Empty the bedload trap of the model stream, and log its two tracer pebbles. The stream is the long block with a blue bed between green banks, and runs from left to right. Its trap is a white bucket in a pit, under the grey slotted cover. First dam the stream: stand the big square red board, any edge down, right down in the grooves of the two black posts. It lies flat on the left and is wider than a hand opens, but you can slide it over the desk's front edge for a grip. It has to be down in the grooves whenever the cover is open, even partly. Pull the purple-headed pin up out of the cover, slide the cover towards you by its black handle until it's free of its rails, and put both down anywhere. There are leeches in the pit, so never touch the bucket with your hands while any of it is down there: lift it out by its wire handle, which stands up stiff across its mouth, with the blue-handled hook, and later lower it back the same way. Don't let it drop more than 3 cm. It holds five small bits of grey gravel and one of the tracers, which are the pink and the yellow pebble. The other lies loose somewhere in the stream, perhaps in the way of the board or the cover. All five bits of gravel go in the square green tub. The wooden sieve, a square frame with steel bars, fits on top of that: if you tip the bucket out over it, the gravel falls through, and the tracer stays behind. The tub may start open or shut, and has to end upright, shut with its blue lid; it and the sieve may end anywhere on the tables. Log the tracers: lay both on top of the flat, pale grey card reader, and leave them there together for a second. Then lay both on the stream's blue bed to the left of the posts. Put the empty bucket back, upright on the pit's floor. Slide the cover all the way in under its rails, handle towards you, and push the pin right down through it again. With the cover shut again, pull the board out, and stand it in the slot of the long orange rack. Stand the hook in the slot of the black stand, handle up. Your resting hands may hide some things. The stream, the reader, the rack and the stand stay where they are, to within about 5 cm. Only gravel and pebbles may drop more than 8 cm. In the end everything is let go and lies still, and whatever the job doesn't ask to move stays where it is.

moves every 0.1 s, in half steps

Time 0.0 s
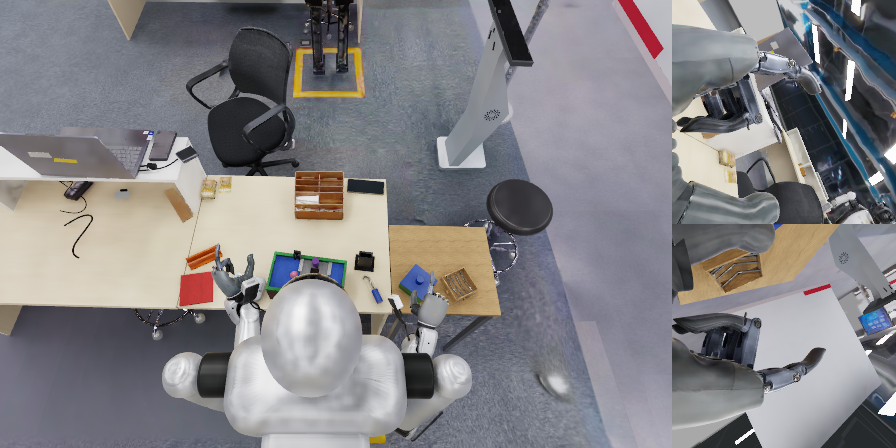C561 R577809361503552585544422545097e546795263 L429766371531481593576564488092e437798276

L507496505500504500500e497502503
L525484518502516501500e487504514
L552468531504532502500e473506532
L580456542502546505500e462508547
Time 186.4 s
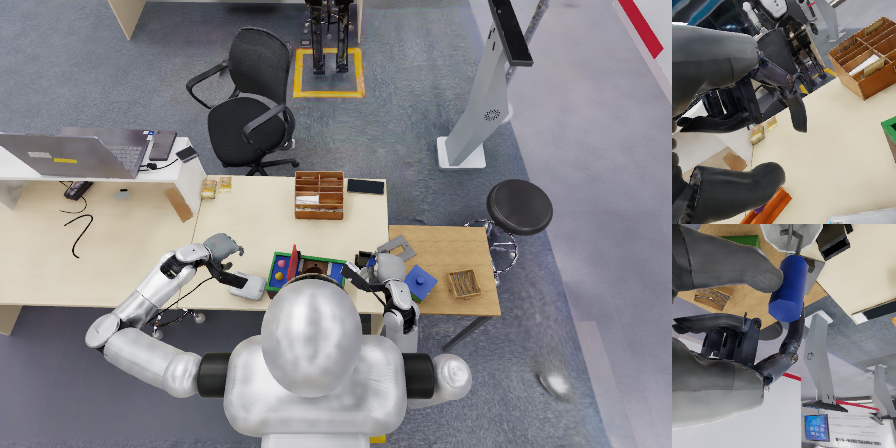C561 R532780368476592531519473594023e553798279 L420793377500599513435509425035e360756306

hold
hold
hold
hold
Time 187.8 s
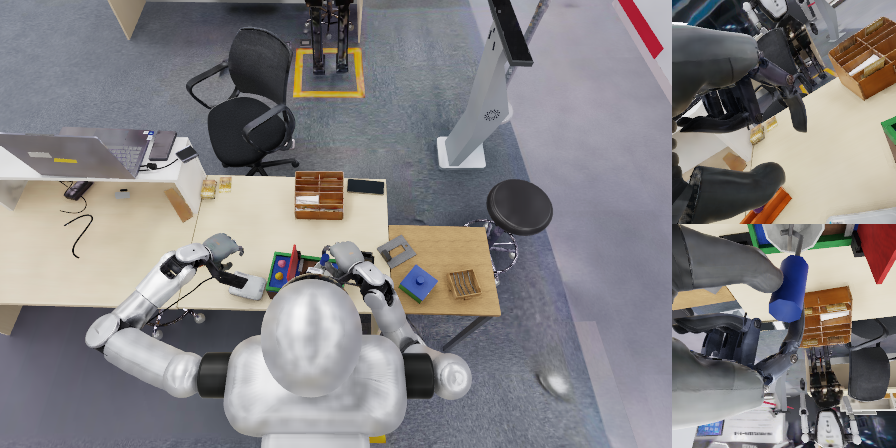C561 R492778371461591514464470588023e559794303 L420793377500599513435509425035e360756306

R412518512499448482490e532448617
R444526519495460481490e531442603
R473526527494472480490e528444586
R492518529494484484490e519452565
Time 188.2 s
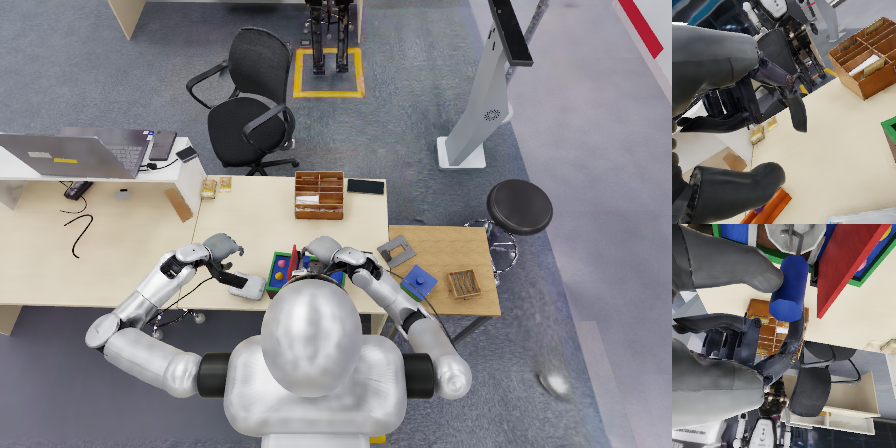C561 R481785373470596499438482576023e564785322 L420793377500599513435509425035e360756306

R501508522498492490490e514468539
R501502512e506486516
R500498504
hold
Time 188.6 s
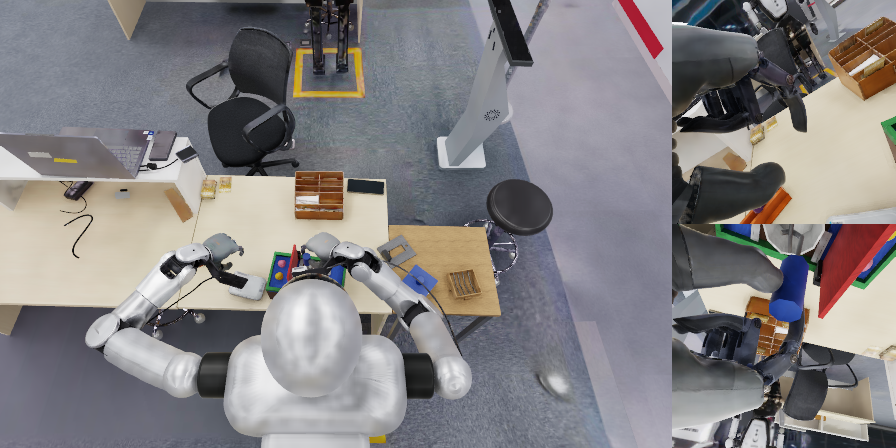C561 R481785375474596498435484575023e565781326 L420793377500599513435509425035e360756306

hold
hold
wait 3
R502508501500502500490
R505516504
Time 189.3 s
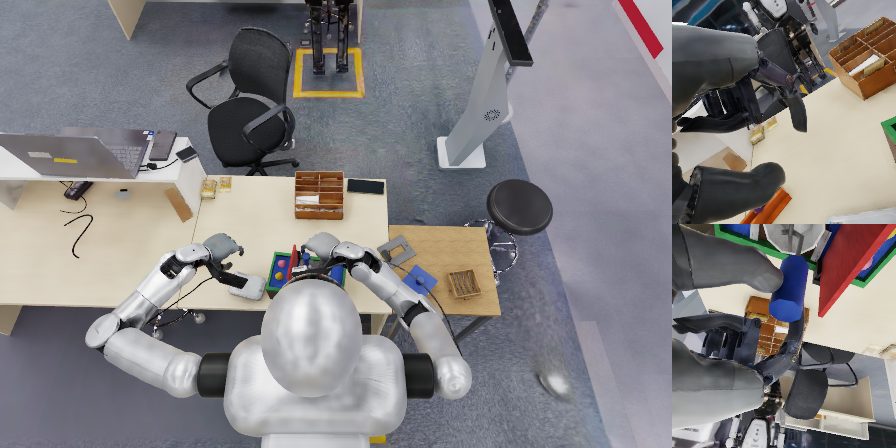C561 R481786375473596498436483575023e566781326 L420793377500599513435509425035e360756306

R504524502
R504526502
R503526499
R503528499
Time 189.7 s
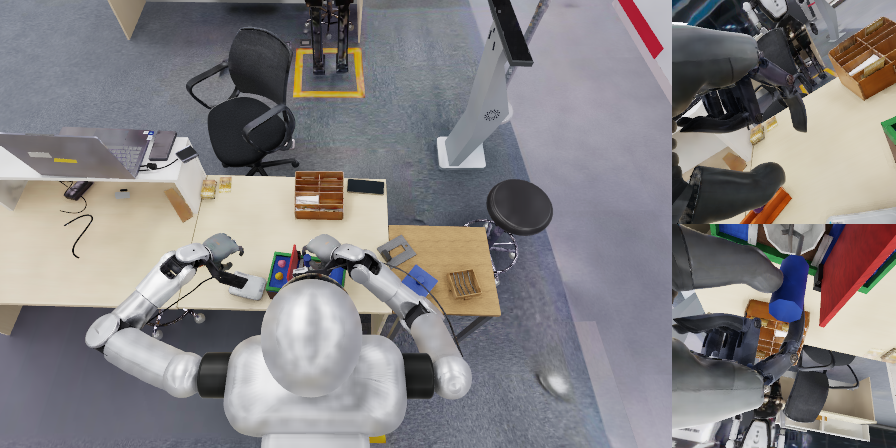C561 R481790376473596498436483575023e567782325 L420793377500599513435509425035e360756306

R501528498
R503526499
R503526499
R503526499
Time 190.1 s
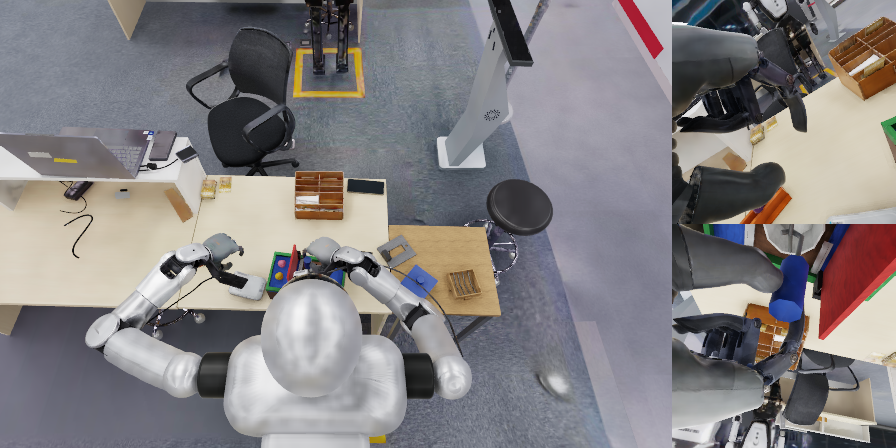C561 R481795376473596498436483575023e567783324 L420793377500599513435509425035e360756306

R501526498
R501526498
R501526498
R503526499
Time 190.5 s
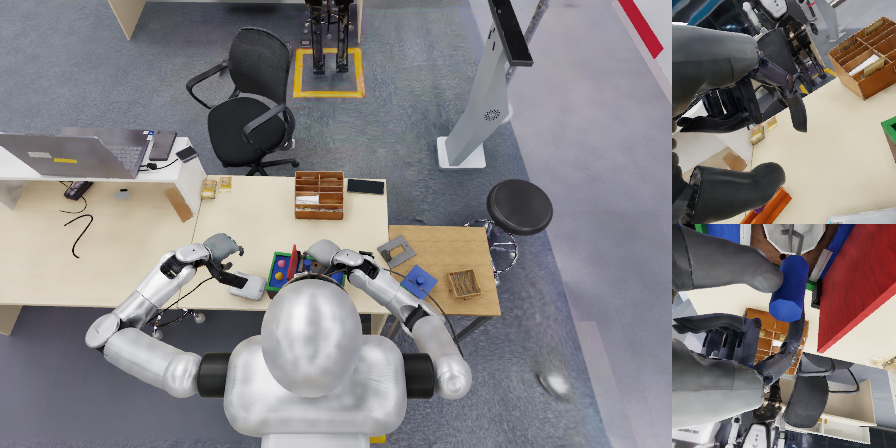C561 R481799376473596498436483575023e567784323 L420793377500599513435509425035e360756306

R503526499
R503526499
R501528498
R501528498
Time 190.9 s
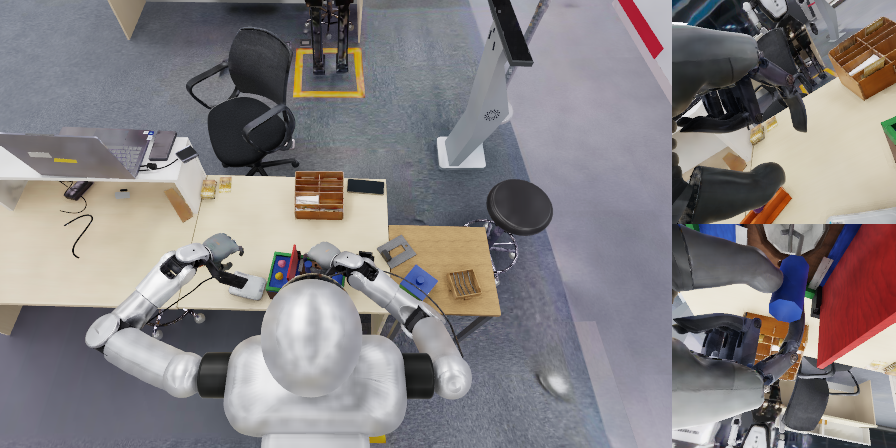C561 R481804376473596498436483575023e568785322 L420793377500599513435509425035e360756306

R501528498
R501528498
R501528498
R501528498
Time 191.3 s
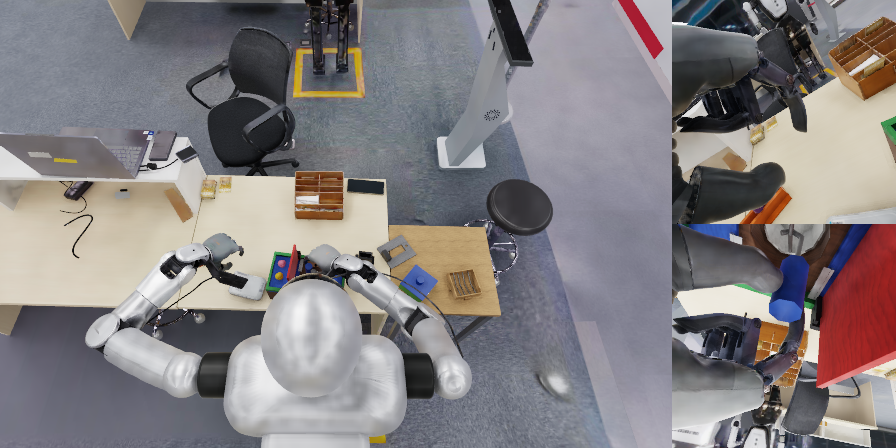C561 R481808376473596498436483575023e568785321 L420793377500599513435509425035e360756306

R499524497
R499520497
R499518497
R499520497
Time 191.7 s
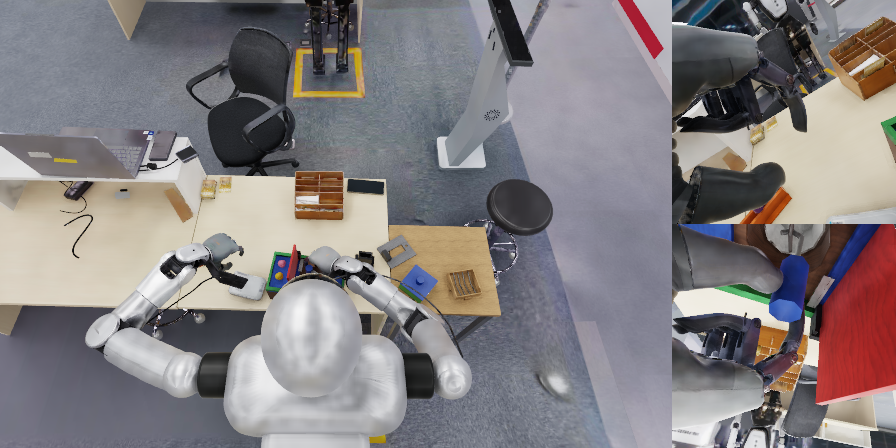C561 R481813376473596498436483575023e567786320 L420793377500599513435509425036e360756306

R500520496
R500518496
R491512496
R481506498
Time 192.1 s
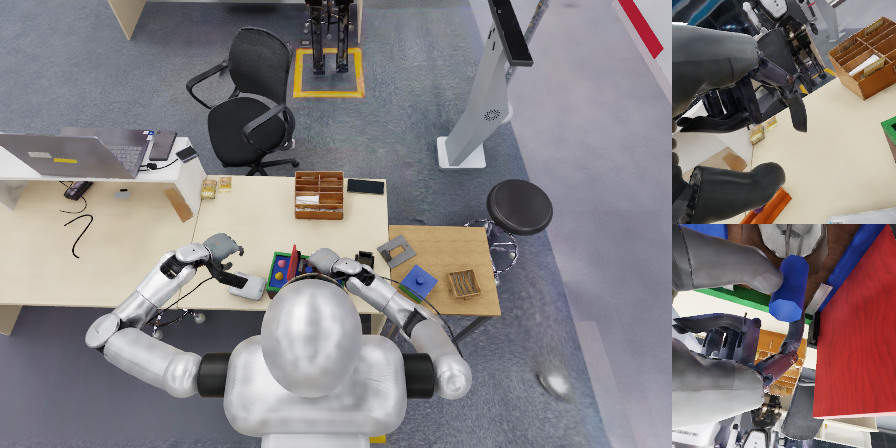C561 R480815376473596498436484575023e566786320 L420793377500599513435509425036e360756306

R475502498
R474500500
R485472500
R496446500
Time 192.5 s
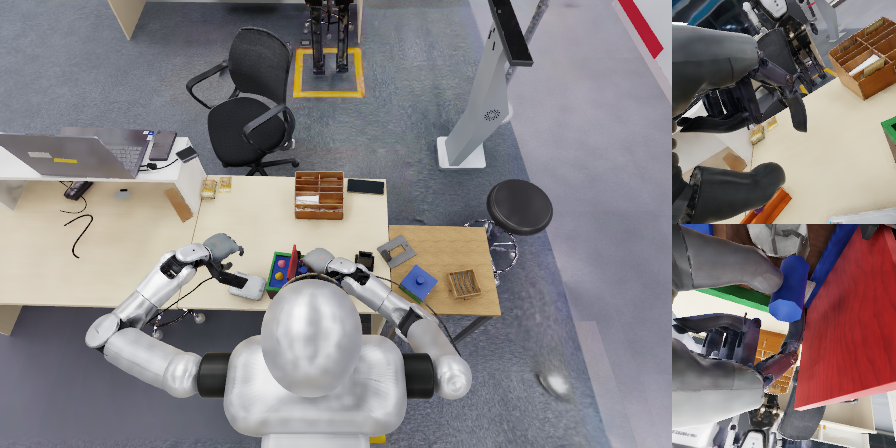C561 R476812375474596497436484575023e563785321 L420793377500599513435509425036e360756306

R499432502
R501436503
R523438512507502503490
R543440521511502505490
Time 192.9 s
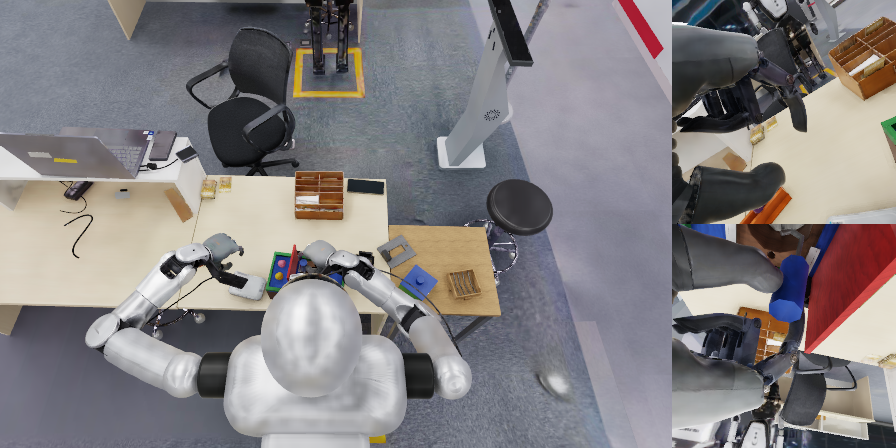C561 R479798376471596500436481574023e566784323 L420793377500599513435509425036e360756306

R566448529514502504490
R577450534517500505490
R582452536519500506490
R582450538517502505490
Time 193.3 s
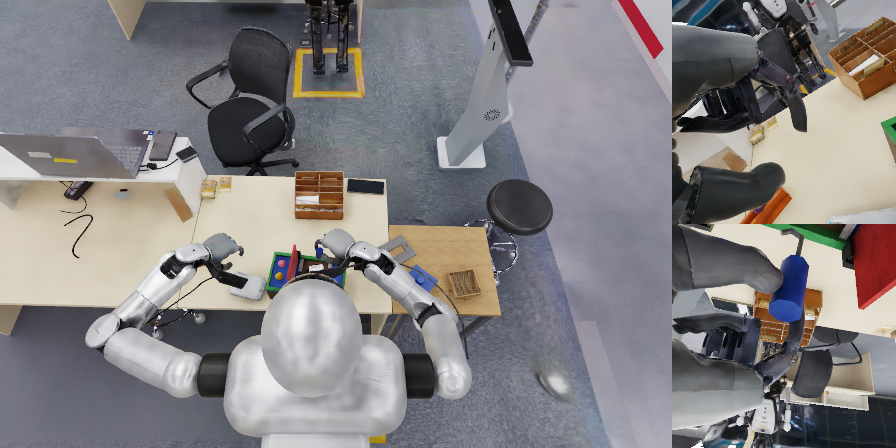C561 R493787383466593511437469571023e577782324 L420793377500599513435509425036e360756306

R551472522510502502490
R520494509
hold
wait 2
R517514512497502497490e505500498
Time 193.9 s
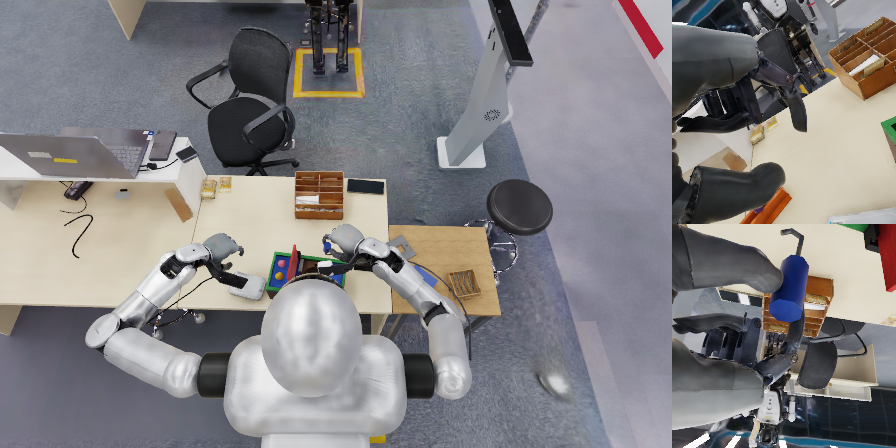C561 R498785385466593514438466571023e582780324 L420793377500599513435509425036e360756306

R561544540492508494490e518500495
R617576567482516490490e533498488
R653594569476518490490e541496485
R650588552477518492490e540496485
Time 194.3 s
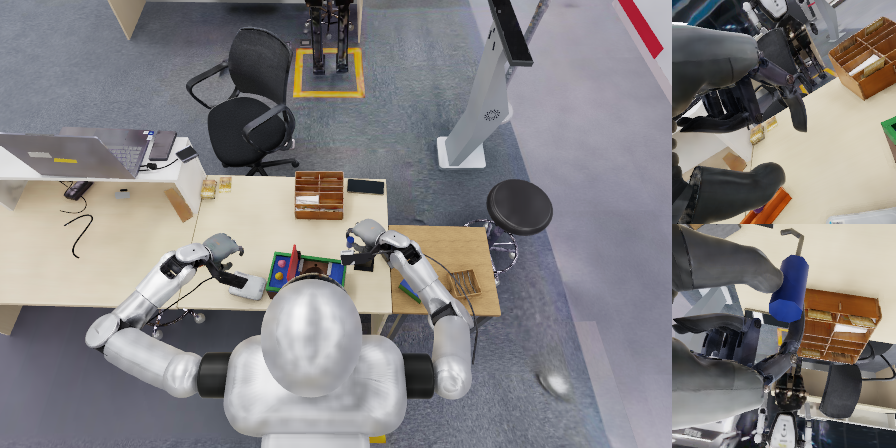C561 R521799397471596506443478579023e587780323 L420793377500599513435509425036e360756306

R605562529483514495490e527498488
R546528509493506497490e511498494
R511508500
hold
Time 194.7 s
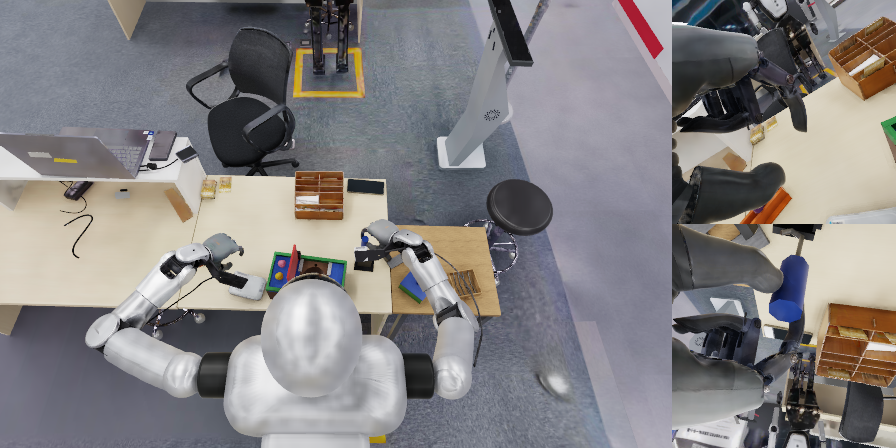C561 R530804399473596502446483583023e590780321 L420793377500599513435509425036e360756306

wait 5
R500508500500504500490
R498516499500506500490
R498524499
R498528499
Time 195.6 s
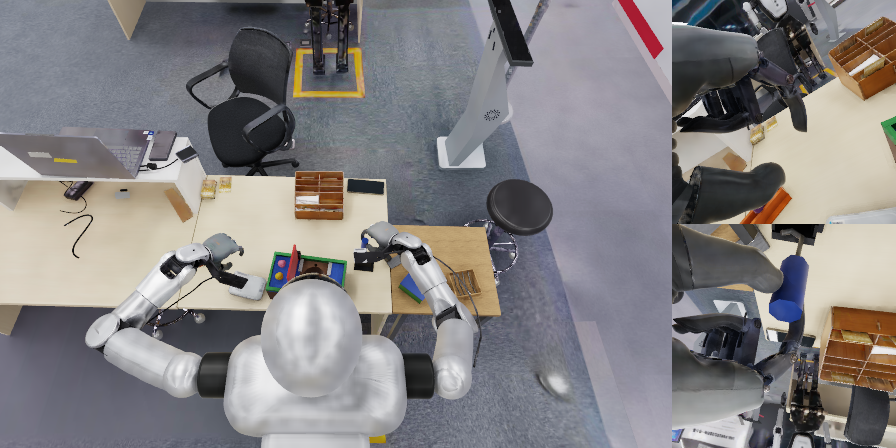C561 R530807400474596503448483584023e590781320 L420793377500599513435509425036e360756306

R498530499
R498524499
R498524499
R498526499
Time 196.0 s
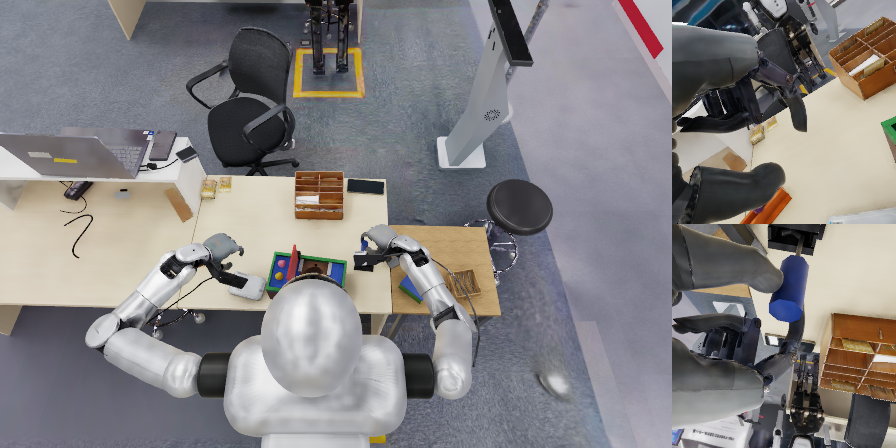C561 R530813399474596503448483584023e588782320 L420793377500599513435509425036e360756306

R498530499
R498524499
R496524498
R498526499
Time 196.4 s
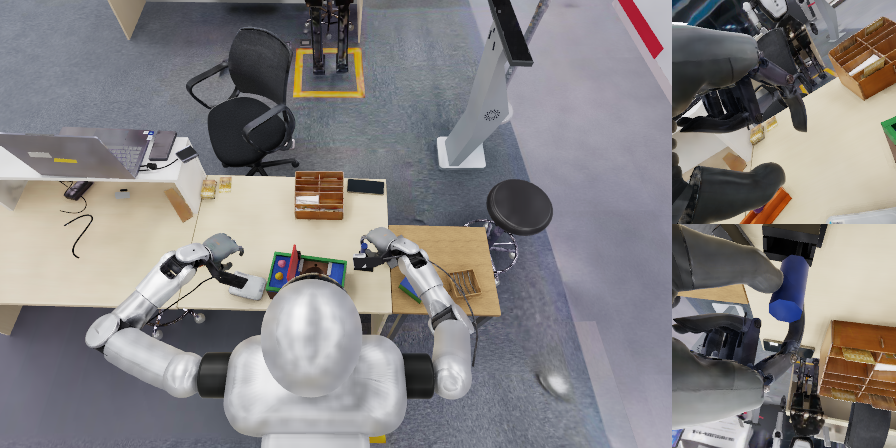C561 R530817400474596503448483584023e587782320 L420793377500599513435509425036e360756306

R498528499
R498522499
R496520498
R496520498
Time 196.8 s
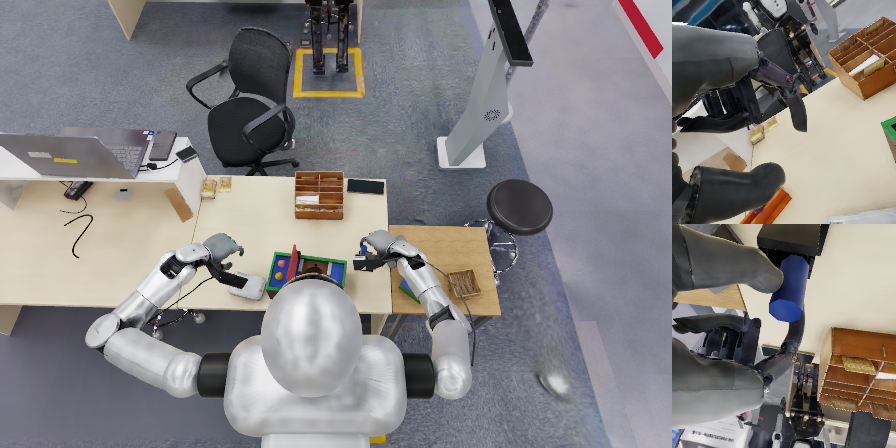C561 R530823399474596503448483584023e586783320 L420793377500599513435509425036e360756306

R498512499
R498504499500500500521
R497500501500500500521
R497500501500500500515
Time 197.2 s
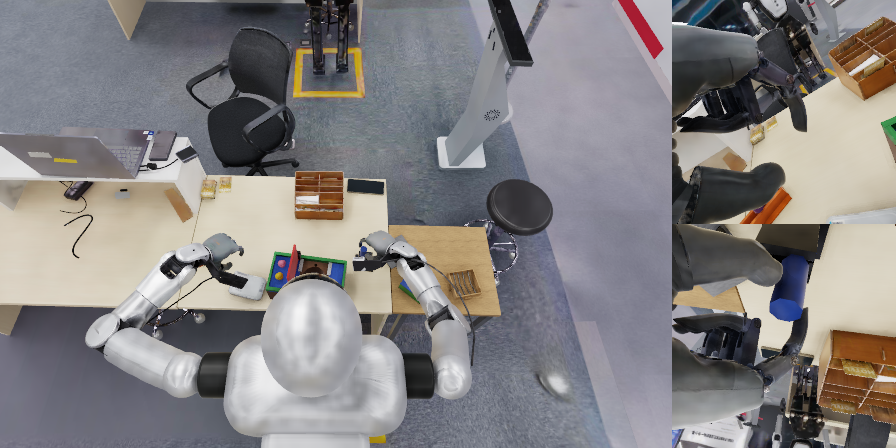C561 R530824399474596503448483584033e585783320 L420793377500599513435509425036e360756306

hold
hold
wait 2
R500466500
R500432500
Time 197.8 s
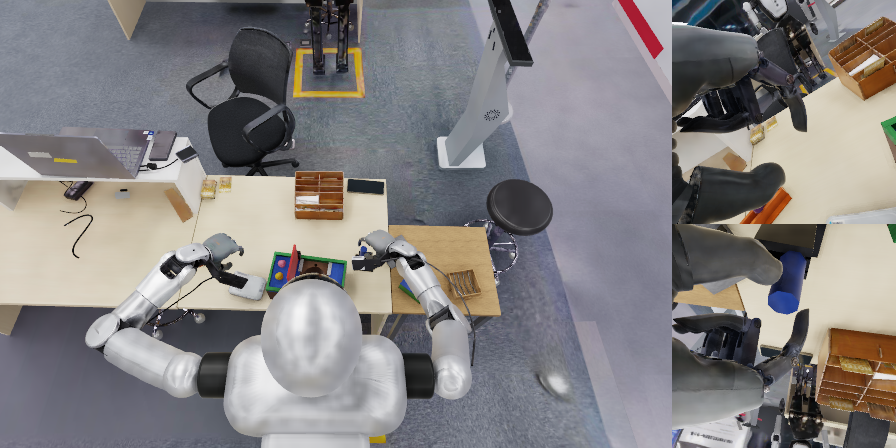C561 R529820399474596502448484584034e586783320 L420793377500599513435509425036e360756306

R504450502502502501524
R505484502502502501524
R504500500500500500512
hold
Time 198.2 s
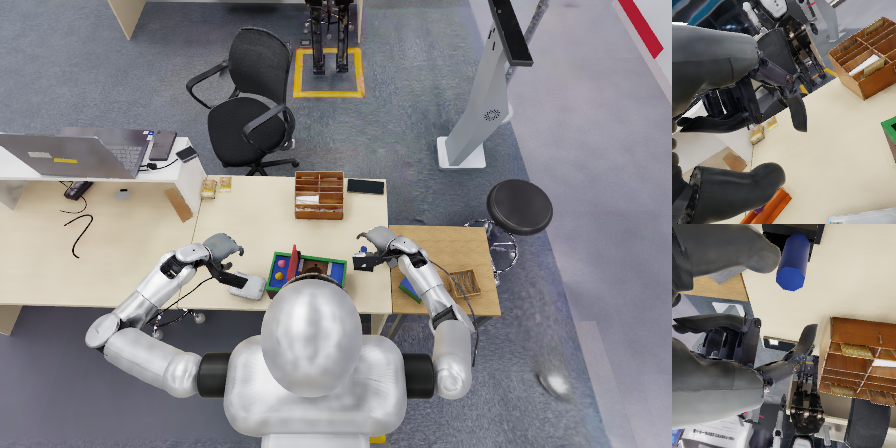C561 R530815399474596504448483584056e588782319 L420793377500599513435509425036e360756306

hold
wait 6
R527536508505506483500e506498501
R593606523520516443500e521494498
R650638526532518416500e530488496
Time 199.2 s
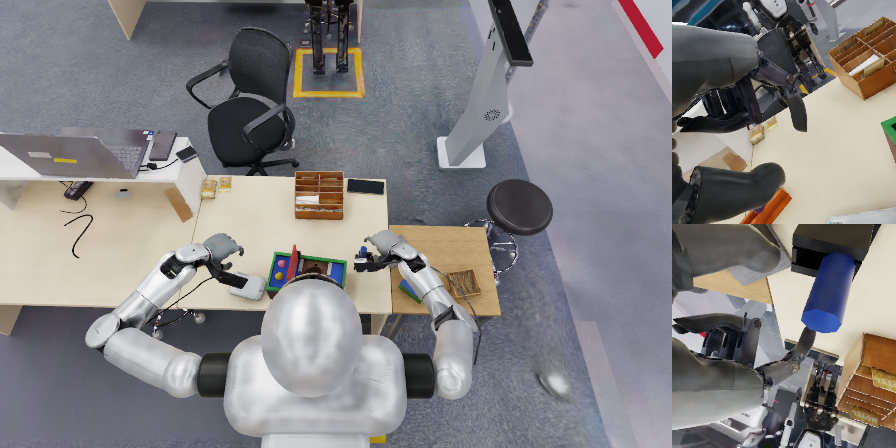C561 R542830402501599515450487586056e590782319 L420793377500599513435509425036e360756306

R634596517530512432500e528490495
R567534507513504471500e516494498
R515504505502500495500
R501498503
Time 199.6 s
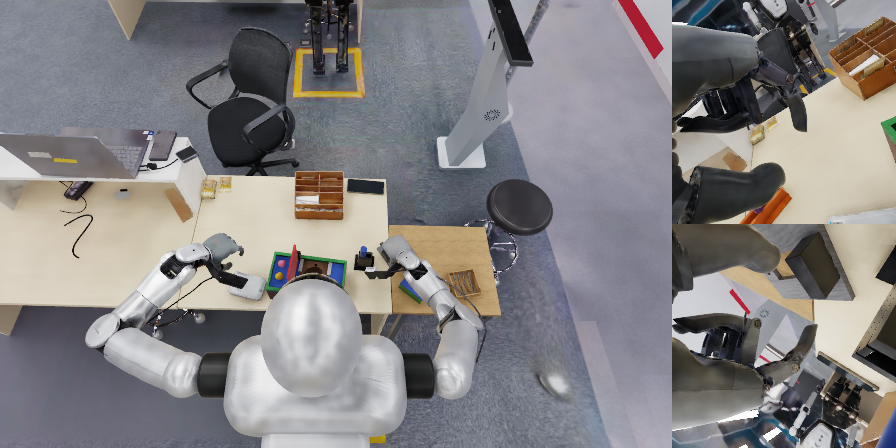C561 R555838403522595523451490586056e593781319 L420793377500599513435509425036e360756306

hold
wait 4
R499510502
R499522502
R498526499
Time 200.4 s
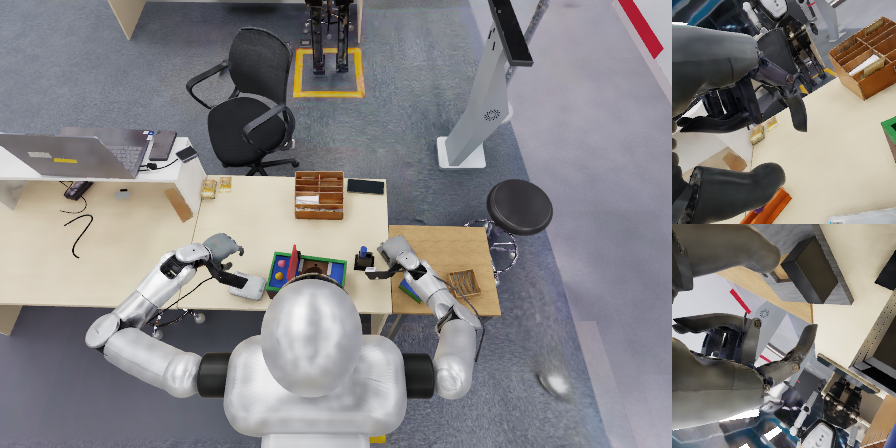C561 R555840404522595524451490586056e591781319 L420793377500599513435509425036e360756306

R496528498
R498530499
R496528498
R496514498500498500460
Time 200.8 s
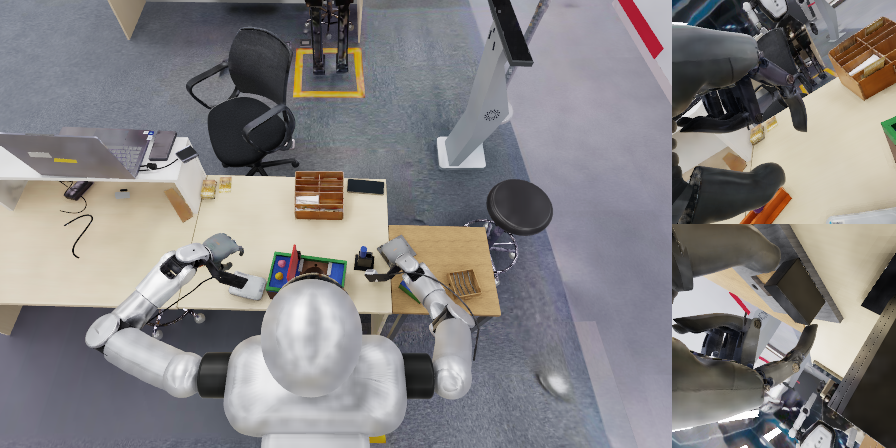C561 R555845404522595524451490586056e588782320 L420793377500599513435509425036e360756306

R496504498500498500460
R498502499498498499461
R500502500498500499461
R500502500500500500461
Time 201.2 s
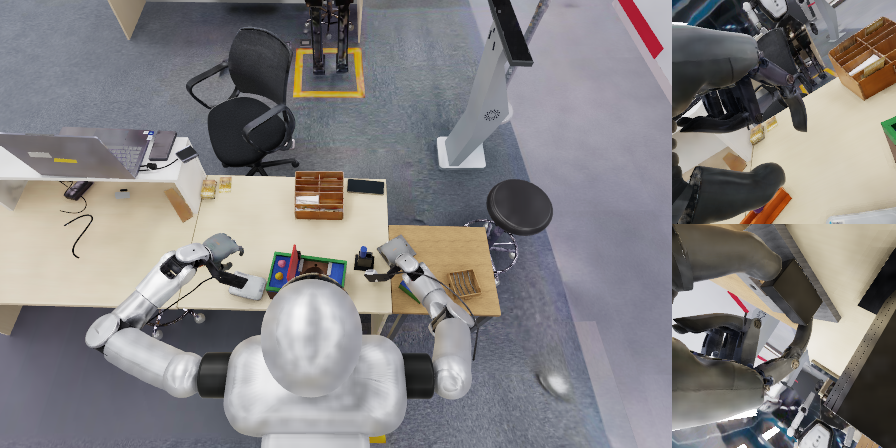C561 R555846404522595524450490586044e588781320 L420793377500599513435509425036e360756306

R499460497
R499420497
R508400501
R513402501
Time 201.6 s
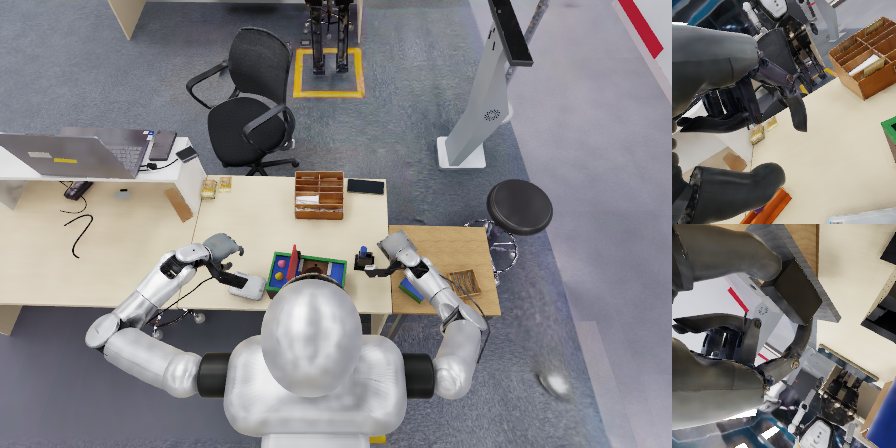C561 R554830403521595523450490586044e596779318 L420793377500599513435509425036e360756306

R509400504
R509398504
R507396505
R507396505
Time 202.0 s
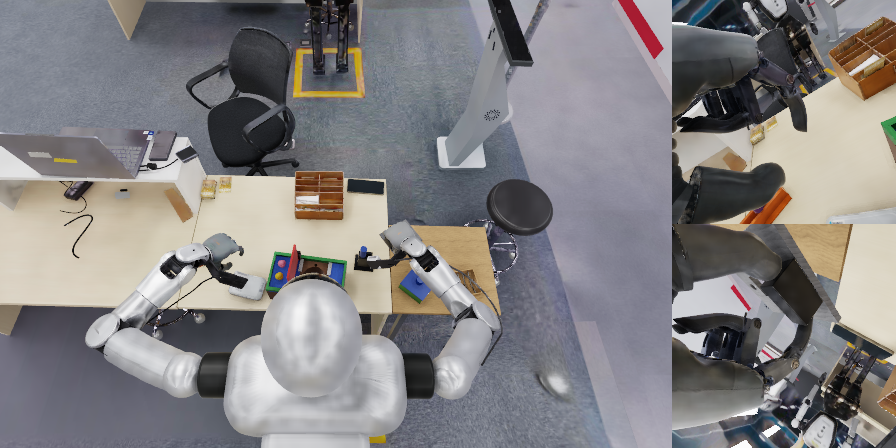C561 R554813403521595523450491586044e603774319 L420793377500599513435509425036e360756306

R507396505
R505396504
R504436506
R502476505
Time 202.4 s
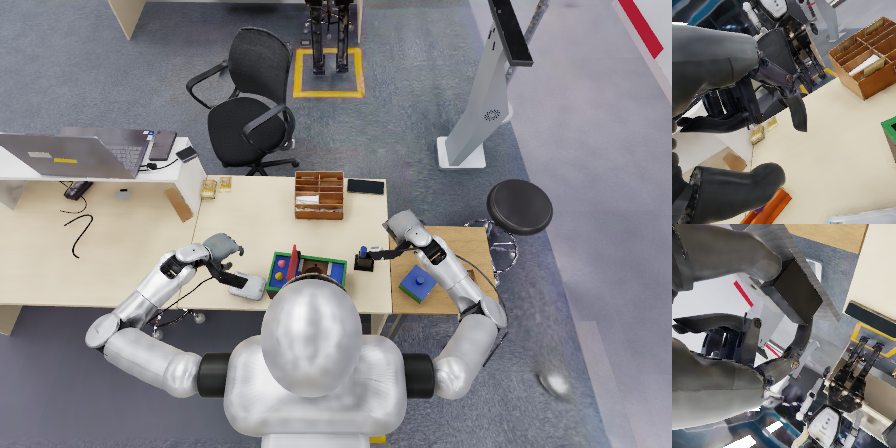C561 R555795404521595524450490586044e605769321 L420793377500599513435509425036e360756306

hold
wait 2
R465516489498490499490e488508503
R374556449497462501490e457530508
R265594384497428507490e421556507
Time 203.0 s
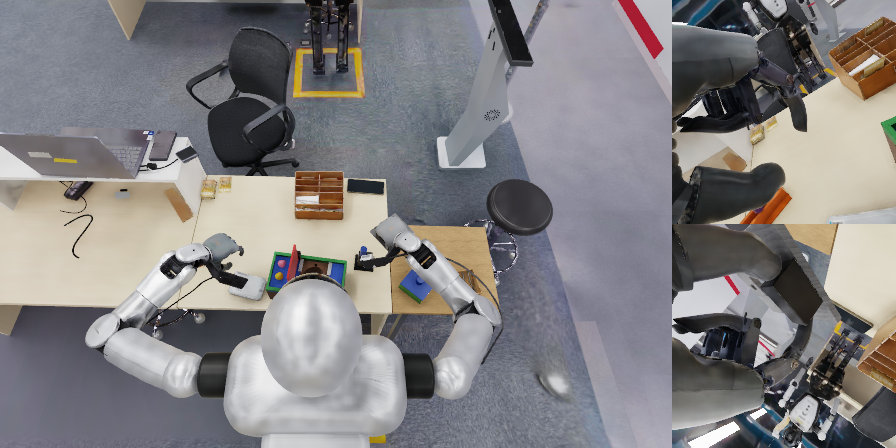C561 R538802397517595527435490575044e601772322 L420793377500599513435509425036e360756306

R329564407497450507490e442542503
R310552371498440510490e429544497
R262552306504416515490e406552491
R326536343498440514490e429540488
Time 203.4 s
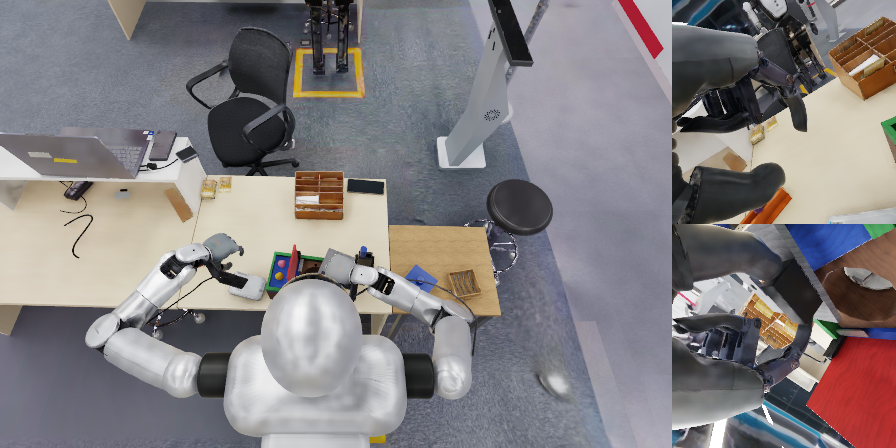C561 R497815366497595531408485536044e586781322 L420793377500599513435509425036e360756306

R375506371500454515490e442528488
R401506387504458511490e450522489
R437502424499474506490e468514493
R485496485
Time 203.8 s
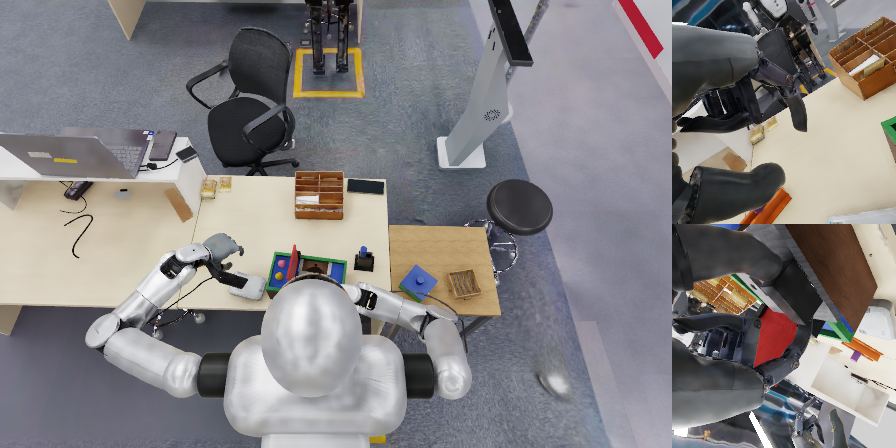C561 R482815349485594530403479515044e578785320 L420793377500599513435509425036e360756306

hold
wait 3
R500506500497500501490
R500512500
R500522500
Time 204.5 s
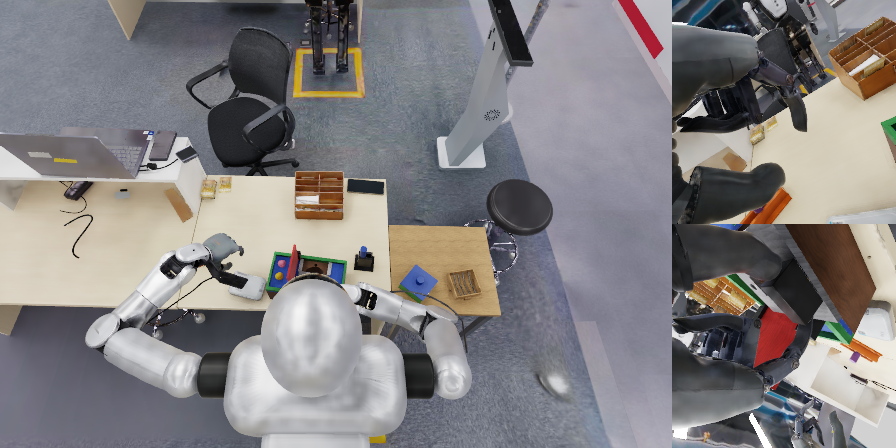C561 R482817350484594529403479515044e578785320 L420793377500599513435509425036e360756306

R498528499
R499520497
R503508497
R506504496
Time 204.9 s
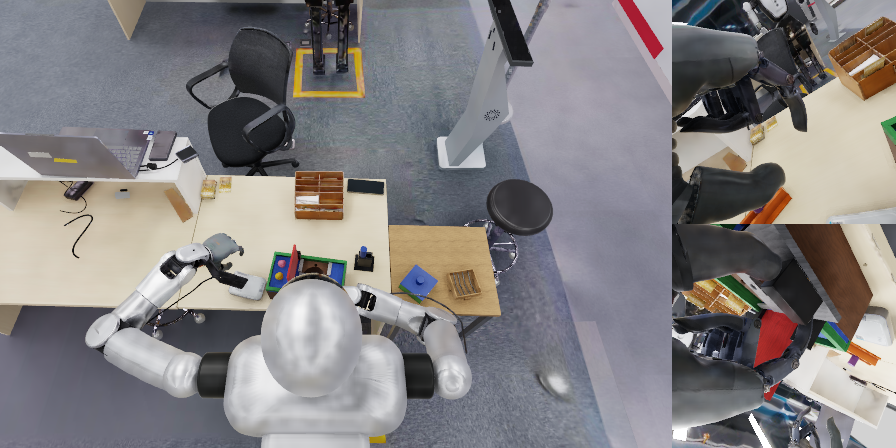C561 R482820349484594529403479515044e577786319 L420793377500599513435509425036e360756306

R503510497497500488490
R496514498494500478490
R495510507496500485490
R499506513
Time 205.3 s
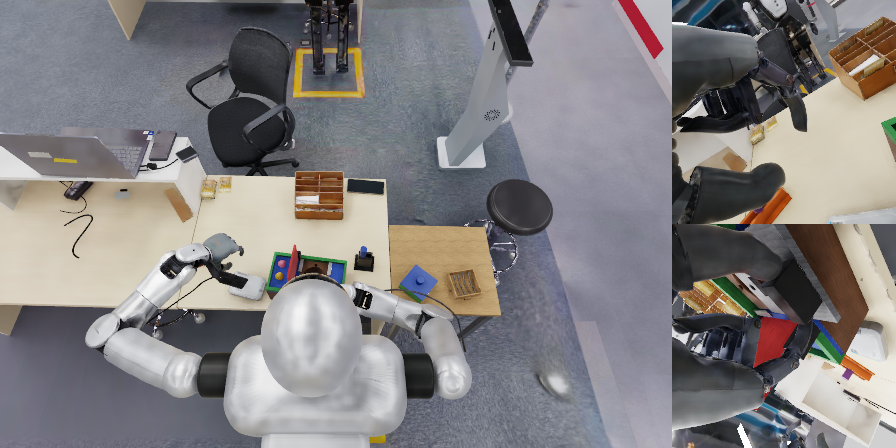C561 R482822350493596527402488516044e575785321 L420793377500599513435509425036e360756306

R501502518
R503500523503500499490
R503500528
R504502530504500500490
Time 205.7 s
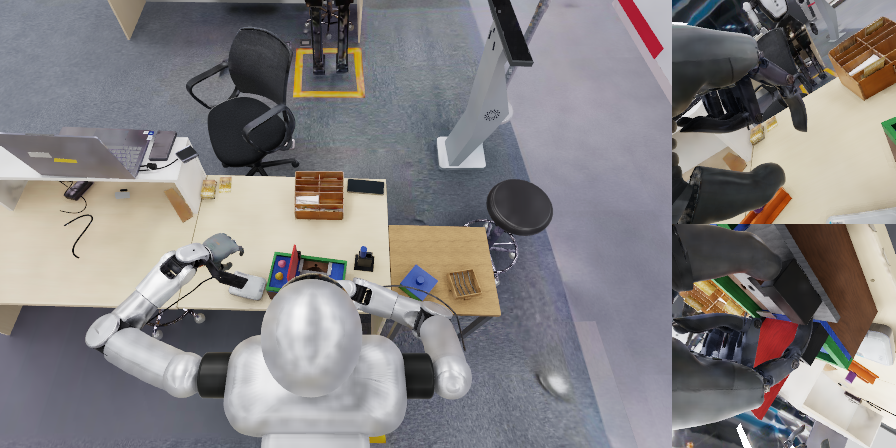C561 R482822354493596528402489515044e574784323 L420793377500599513435509425036e360756306

R504500530
R502500529
R502498529503502499490
R502498529
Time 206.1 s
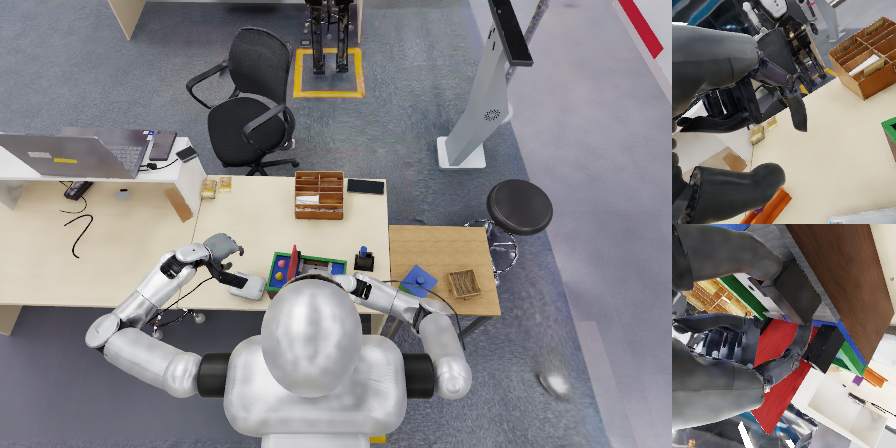C561 R483823359494595529402489515044e573782325 L420793377500599513435509425036e360756306

R504498530
R504500530
R503498519502500501523
R499498508502500501523
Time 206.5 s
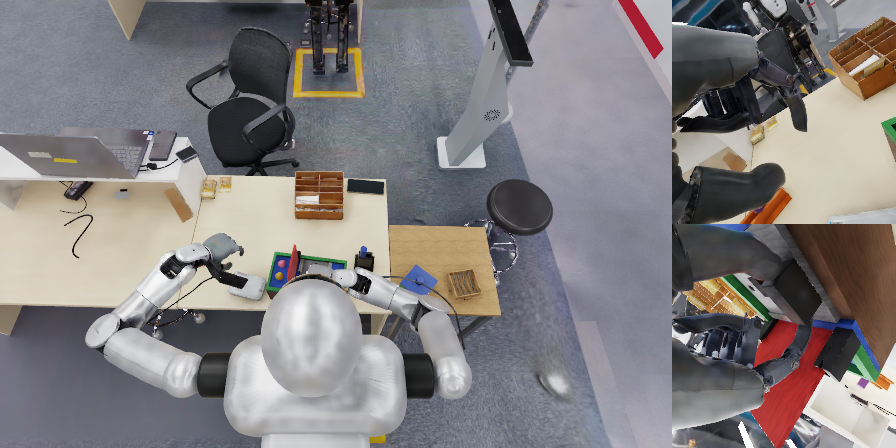C561 R484823363494595529402489515049e572781326 L420793377500599513435509425036e360756306

R499498506502500501518
R500500504502500501505
hold
hold
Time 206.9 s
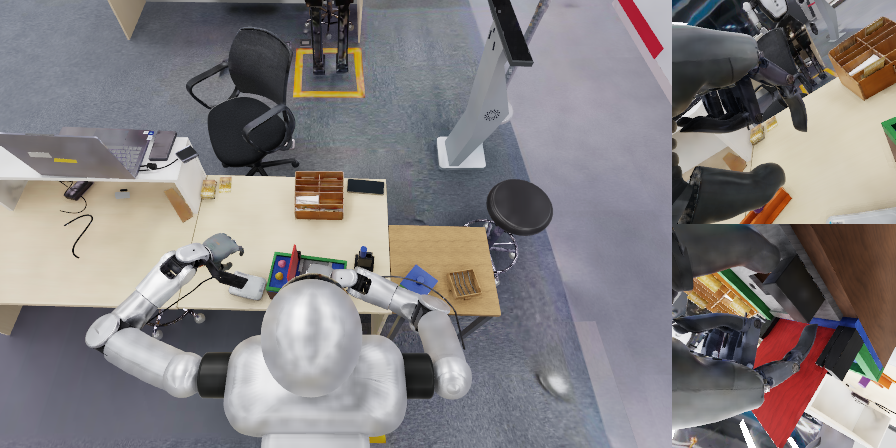C561 R484822364493595530402488515056e573780326 L420793377500599513435509425036e360756306

hold
R513460501
R526420500502502501500
R559416504507506505512
R587434505509508508512
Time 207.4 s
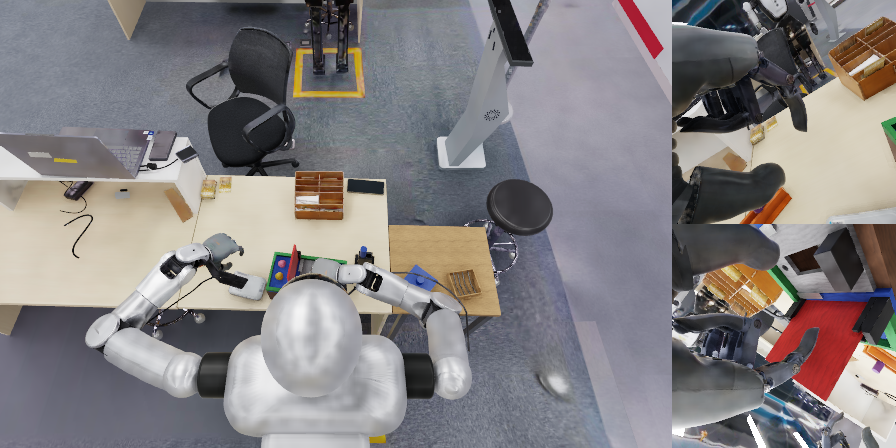C561 R491808364491594533403484516063e582778327 L420793377500599513435509425036e360756306

R602446506508508506513
R603450504508508506510
R603448504508508506514
R602448501507508505511
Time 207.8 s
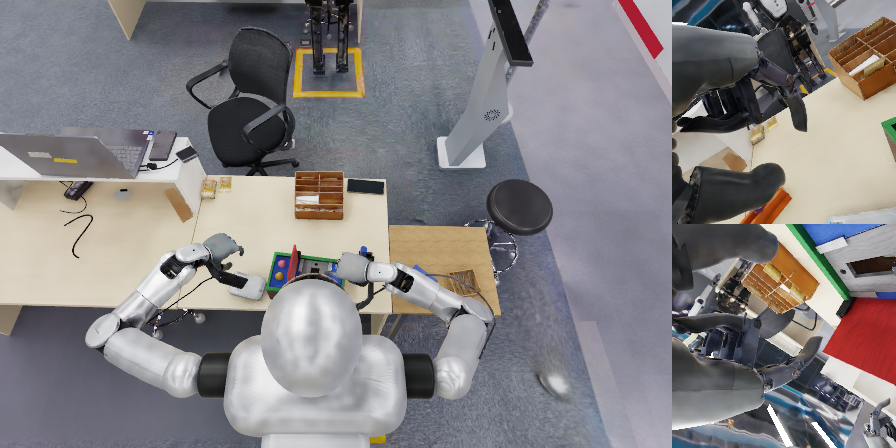C561 R510795365487591540405477520075e600773321 L420793377500599513435509425036e360756306

R602446501508508506514e593452462
R603446499508508506511e591446457
R566470505506506501507
R525496502
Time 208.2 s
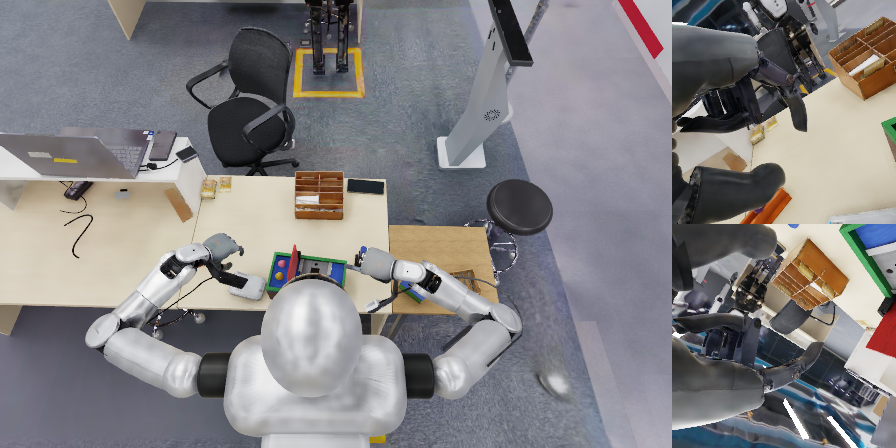C561 R525787365486588545406473523084e614766315 L420793377500599513435509425036e360756306

R503502497
hold
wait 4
L494502508502496501500e502502501
L478510534507490505500e508512506
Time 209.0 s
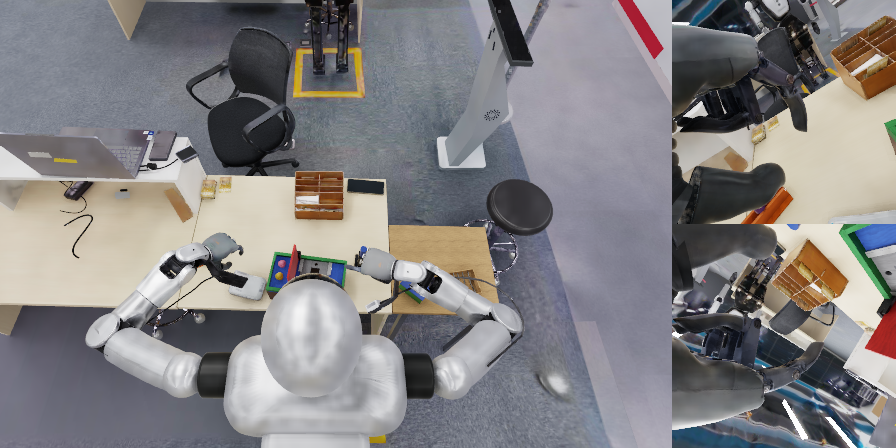C561 R525787365486588544406474523084e614766315 L419793379498599514436510424036e360757307

L458518567514482508500e517522512
L438530586518474510500e524532515
L420542594519468512500e532540516
L407556588515464515500e538544517
